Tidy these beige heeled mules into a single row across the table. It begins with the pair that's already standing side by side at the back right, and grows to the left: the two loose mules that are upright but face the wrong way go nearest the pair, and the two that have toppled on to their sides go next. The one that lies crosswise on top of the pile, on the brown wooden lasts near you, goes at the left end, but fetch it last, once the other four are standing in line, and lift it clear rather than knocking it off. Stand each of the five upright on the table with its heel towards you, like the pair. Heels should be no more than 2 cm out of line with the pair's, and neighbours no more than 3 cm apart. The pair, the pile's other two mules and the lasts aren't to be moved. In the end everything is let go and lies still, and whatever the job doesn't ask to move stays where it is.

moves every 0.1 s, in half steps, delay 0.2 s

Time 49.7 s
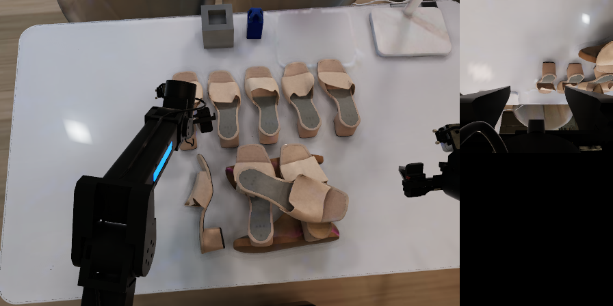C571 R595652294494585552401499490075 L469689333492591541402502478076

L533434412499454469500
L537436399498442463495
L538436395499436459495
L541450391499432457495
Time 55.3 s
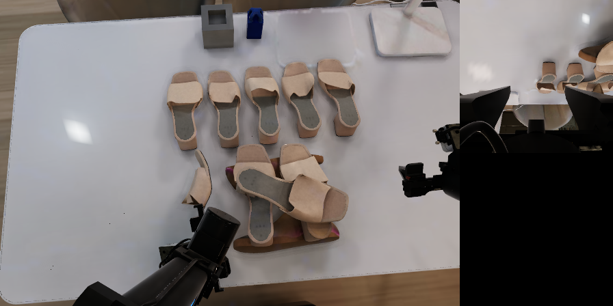C571 R595652294494585552401499490075 L492683262507596528522525406051

L472496510502504512490
L442492517504506527490
L398488526506510548490
L371484531506512562490
L361486542503514569490
L362490550500514573490
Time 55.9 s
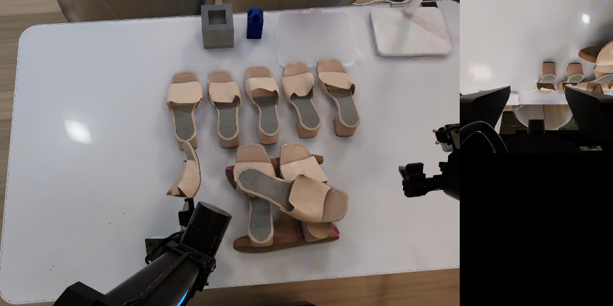C571 R595652294494585552401499490075 L476681267486594532509533406051

L368504559496514574490
L375512566493514576490
L387518582494512574490
L397522592494510574490
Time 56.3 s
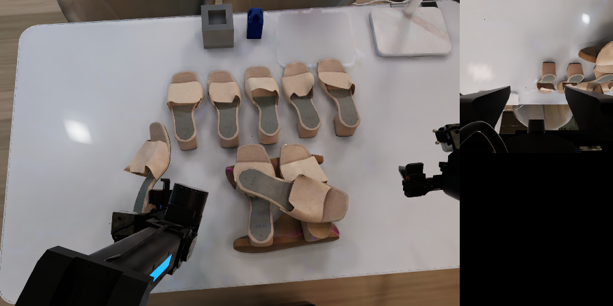C571 R595652294494585552401499490075 L452681279449579534486531406051

L407528594492506570490
L414528591491504567490
L434530566491502551490
L454532543494500537490
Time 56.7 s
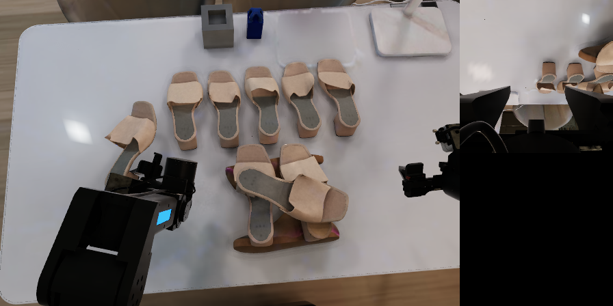C571 R595652294494585552401499490075 L435687299423553536469518407051

L475538518496498522490
L489544504498498510490
L494528497
L495512495
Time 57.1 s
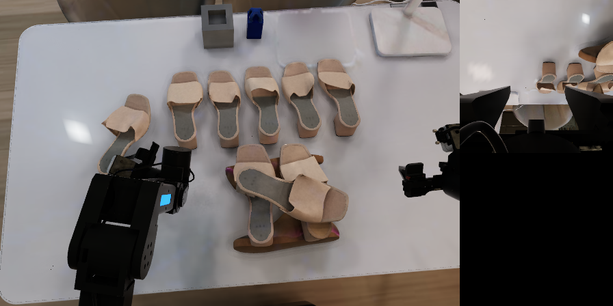C571 R595652294494585552401499490075 L430694305416542535466510407051

L494502497
L495502495
L495504495501498504514
L495504495503498505514
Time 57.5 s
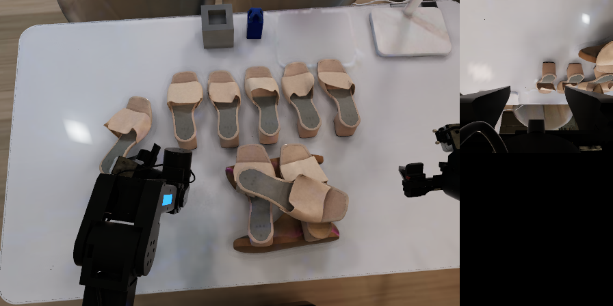C571 R595652294494585552401499490075 L430695305416542535465509407051

L497504495502498502512
L501506496
L501508496
L501506496
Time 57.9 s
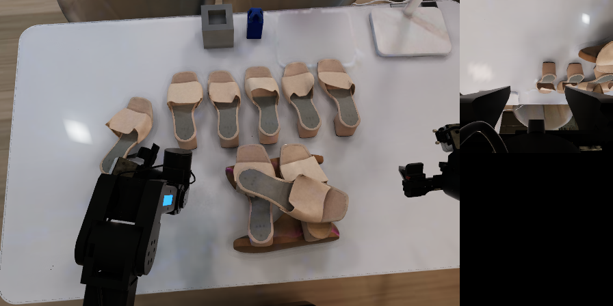C571 R595652294494585552401499490075 L429695305415539535467511406064

L500506498
L500506498
L502504498
hold
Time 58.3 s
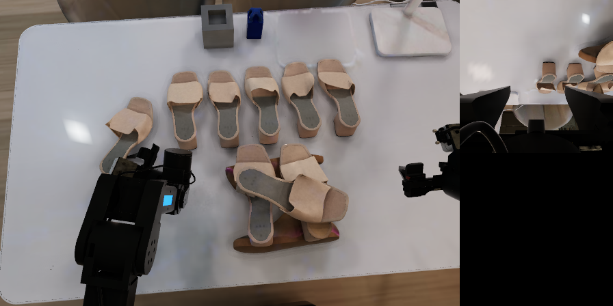C571 R595652294494585552401499490075 L429695304415539535467510406064

hold
hold
hold
L524496492498500498500
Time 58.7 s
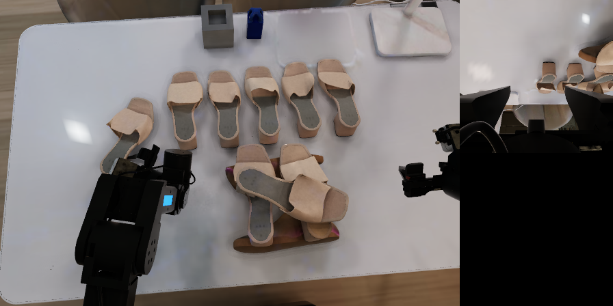C571 R595652294494585552401499490075 L429696304415540535466510406064

L546492481499500496500
L558480479495504491500
L556468483492506488500
L516450501477518482509
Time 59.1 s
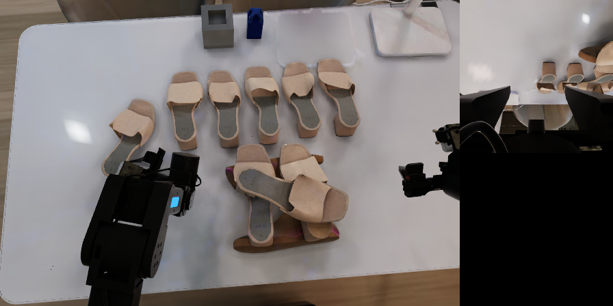C571 R595652294494585552401499490075 L434696301416543534466508406064

L479436515463532478509
L459434530459544477512
L464440531459552477508
L480458525459560477506
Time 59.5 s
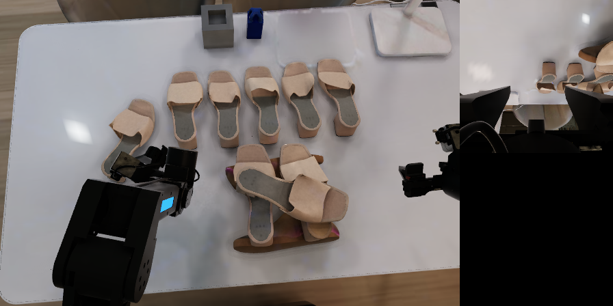C571 R595652294494585552401499490075 L435686301427558536455499411074

L486466522461562477500
L491482517467566478500
L498490514471568479500
L504498513479570478500
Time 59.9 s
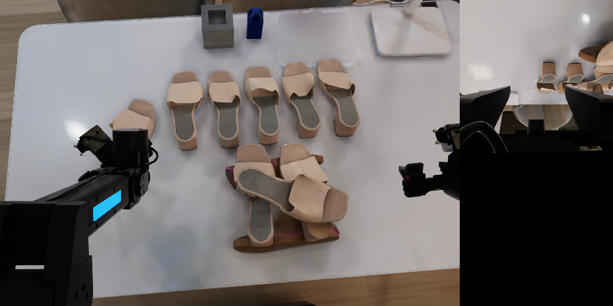C571 R595652294494585552401499490076 L430678306451577540427489432082

L508500513485570479500
L510502514491572480500
L510502514497574479500
L508506512501574480500
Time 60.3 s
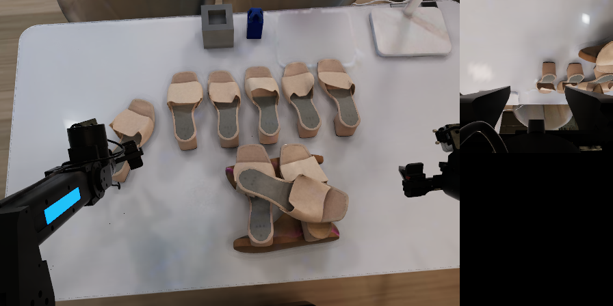C571 R595652294494585552401499490076 L429679307484589543404496473082

L509510508505574481500
L513506508509564481500
L513502508511556484500
L513498506510534489500
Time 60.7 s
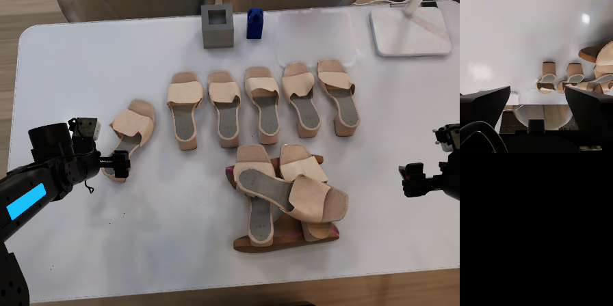C571 R595652294494585552401499490076 L428681308510589545401507509082

L513496504507518495500
L513496506505508497500
L511496506503506496500
L509496506503506496500
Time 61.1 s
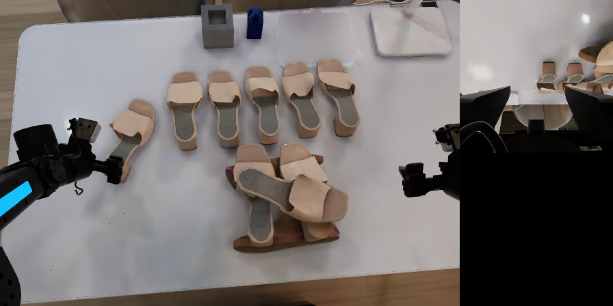C571 R595652294494585552401499490076 L428681308522587545404511526082

L509496506503506496500
L507498505
L504500503
hold
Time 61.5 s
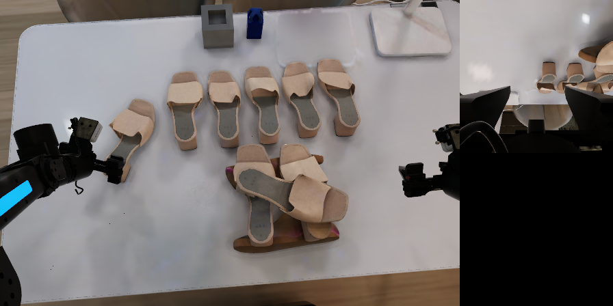C571 R595652294494585552401499490076 L429681308524586545405512528082

hold
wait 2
L504520511487504504500
L508540524474508508500
L515554521472510510500
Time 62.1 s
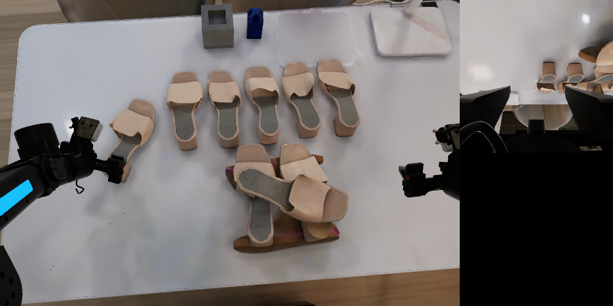C571 R595652294494585552401499490076 L429681310525586544405513529082

L514558511474508508500
L509556506485502506500
L507552507493500505500
L501532506497498504460
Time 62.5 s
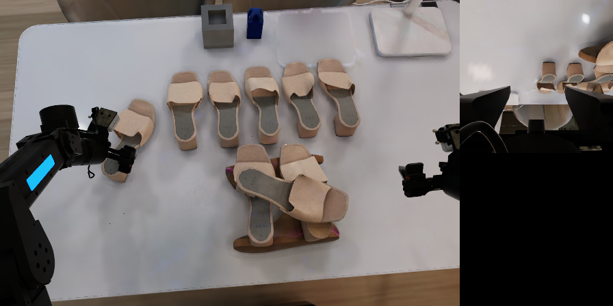C571 R595652294494585552401499490076 L433692315524593529407513533082

L497512504500498502460
L495498503502498502460
L495498503500498502460
L495500503500498502460
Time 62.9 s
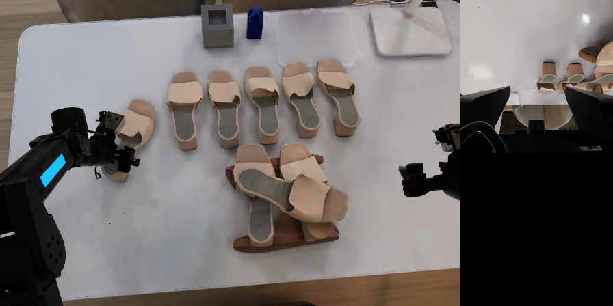C571 R595652294494585552401499490076 L433696315523593528407513533049

L498500502500498502460
L498500502502498502460
L496476501
L496454501
